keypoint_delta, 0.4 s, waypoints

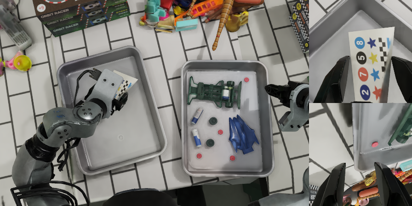R 314 713 174, -26 86 44, -96 -29 0, 34. L -102 713 171, 28 75 59, 87 7 -49, 55. Camera 779, 0 98 18, 100 0 0

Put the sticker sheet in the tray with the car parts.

R500500500500500500500500500 L545470497517514417571517461
